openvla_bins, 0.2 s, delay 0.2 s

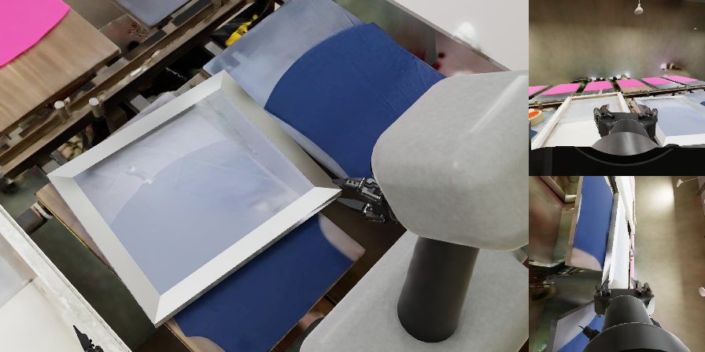R 156 32 1367, -84 -25 49, -26 -61 -75, 65. L -341 265 1042, -51 -56 65, 85 -46 27, 89. Camera 1266, 0 -51 -86

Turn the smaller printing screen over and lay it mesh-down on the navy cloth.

126 132 139 128 128 130 186 128 128 128 128 128 128 255
